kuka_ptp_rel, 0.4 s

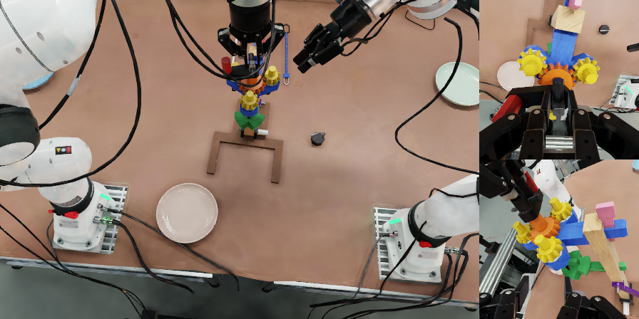R joints 29 -17 4 -123 55 98 -67, 264 -90 471, -47 66 -59, 85 16 -50, 46. L joints 17 -11 -70 -88 -16 87 -64, 223 25 522, -5 -8 -100, 14 -99 7, 24. Camera -283 21 1153, 39 2 -92, 8 -100 1

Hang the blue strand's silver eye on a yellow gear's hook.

R: PTP_REL {A1 -0.18, A2 8.34, A3 -0.07, A4 6.09, A5 -6.01, A6 -0.80, A7 -10.15}
R: GRIP(46.5)
L: PTP_REL {A1 5.11, A2 4.87, A3 -7.27, A4 7.18, A5 5.58, A6 -5.46, A7 -3.04}
L: GRIP(23.3)
